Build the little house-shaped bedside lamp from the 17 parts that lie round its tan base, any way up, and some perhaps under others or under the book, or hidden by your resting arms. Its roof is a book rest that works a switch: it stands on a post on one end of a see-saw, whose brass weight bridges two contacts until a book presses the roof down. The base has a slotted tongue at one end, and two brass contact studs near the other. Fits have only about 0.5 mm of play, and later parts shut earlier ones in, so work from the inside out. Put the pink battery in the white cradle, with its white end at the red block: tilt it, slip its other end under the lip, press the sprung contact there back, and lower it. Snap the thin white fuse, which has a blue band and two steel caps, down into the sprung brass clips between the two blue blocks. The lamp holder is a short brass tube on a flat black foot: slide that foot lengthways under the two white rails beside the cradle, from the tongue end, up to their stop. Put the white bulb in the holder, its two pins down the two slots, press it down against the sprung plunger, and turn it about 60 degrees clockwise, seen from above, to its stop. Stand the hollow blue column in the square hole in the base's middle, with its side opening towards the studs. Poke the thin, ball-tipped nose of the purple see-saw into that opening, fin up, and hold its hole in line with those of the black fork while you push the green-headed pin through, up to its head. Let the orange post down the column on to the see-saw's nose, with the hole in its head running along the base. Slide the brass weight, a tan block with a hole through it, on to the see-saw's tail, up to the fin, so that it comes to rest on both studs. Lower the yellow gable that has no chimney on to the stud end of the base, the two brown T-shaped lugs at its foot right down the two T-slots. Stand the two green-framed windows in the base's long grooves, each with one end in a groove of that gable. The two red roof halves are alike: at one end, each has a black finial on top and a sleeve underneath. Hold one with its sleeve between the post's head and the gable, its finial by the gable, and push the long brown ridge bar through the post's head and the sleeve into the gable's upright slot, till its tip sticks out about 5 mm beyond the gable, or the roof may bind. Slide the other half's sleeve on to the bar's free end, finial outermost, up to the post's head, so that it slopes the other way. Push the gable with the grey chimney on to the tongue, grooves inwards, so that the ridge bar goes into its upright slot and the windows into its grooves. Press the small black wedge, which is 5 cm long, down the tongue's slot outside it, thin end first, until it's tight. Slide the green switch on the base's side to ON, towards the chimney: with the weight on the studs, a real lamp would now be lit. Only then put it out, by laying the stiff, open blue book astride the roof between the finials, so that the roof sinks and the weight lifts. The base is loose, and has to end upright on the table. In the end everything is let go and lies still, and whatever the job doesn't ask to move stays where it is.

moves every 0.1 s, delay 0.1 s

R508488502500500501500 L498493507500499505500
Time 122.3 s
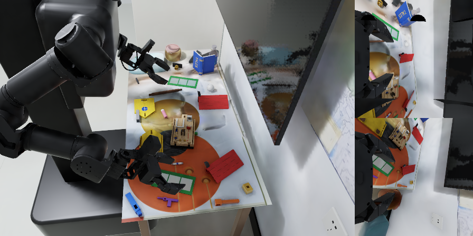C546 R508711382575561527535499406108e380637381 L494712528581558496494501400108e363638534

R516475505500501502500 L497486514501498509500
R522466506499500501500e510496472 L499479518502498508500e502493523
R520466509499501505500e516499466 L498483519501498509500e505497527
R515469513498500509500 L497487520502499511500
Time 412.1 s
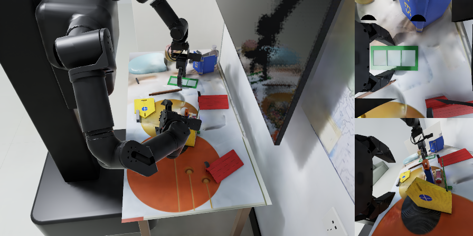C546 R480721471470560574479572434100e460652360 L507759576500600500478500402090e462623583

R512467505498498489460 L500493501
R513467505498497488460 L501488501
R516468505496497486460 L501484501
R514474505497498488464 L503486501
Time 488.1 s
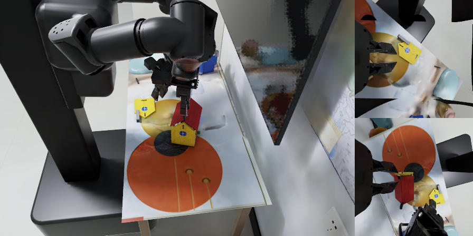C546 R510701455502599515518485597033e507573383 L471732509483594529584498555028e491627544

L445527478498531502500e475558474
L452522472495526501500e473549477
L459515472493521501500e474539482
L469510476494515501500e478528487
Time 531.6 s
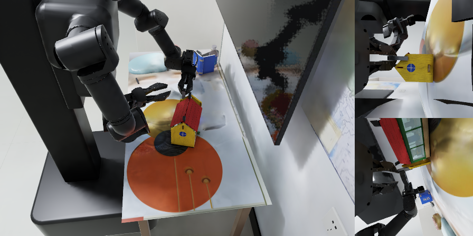C546 R491710504587506548456466583033e456668404 L509715504482506402598501482016e463651561

L498500498
L499500499
hold
hold
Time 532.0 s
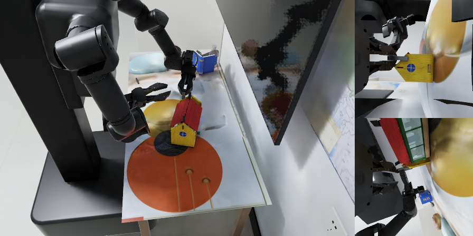C546 R491710504587506548456466583033e456668404 L509715503482507402598501482016e463650561

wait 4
L499500499500500500514
L499500499500500501511
L499500501500500501509
L501501503
L501501503
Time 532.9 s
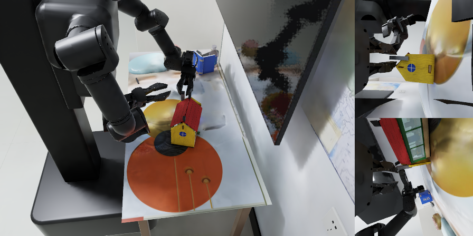C546 R491710504587506548456466583033e456668404 L508715502482506402598501482025e463650561

L501501503
L501501503
L501501503501499500508
L501501503501499500508
L500501504500499500506
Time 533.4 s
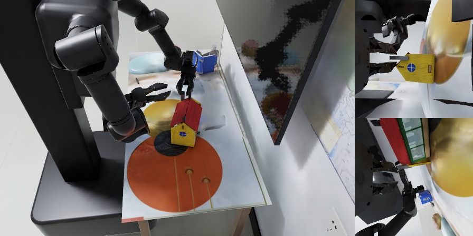C546 R491710504587506548456466583033e456668404 L509715502482506402598502482029e463650561

L500501503
L500502503
L500501502
L500501502
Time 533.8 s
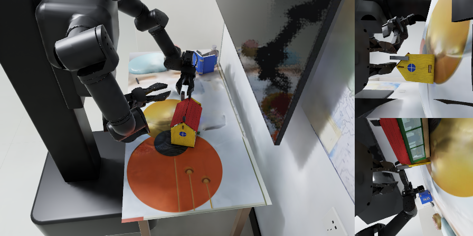C546 R491710504587506548456466583033e456668404 L509715502482506402598501482033e463650561

L500501503
L500501503
L501501505502500499500
L501501507503501498500
L502500510503500499500
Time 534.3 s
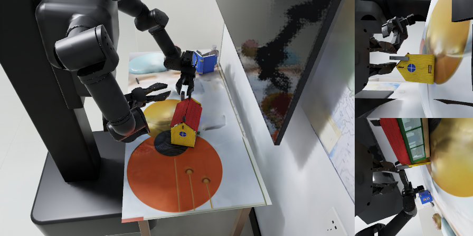C546 R491710504587506548456466583033e456668404 L508715502481507402598500481033e463650562

L502501511504499499500
L502501512505499499500
L503500512505500499500
L503500513506500500500
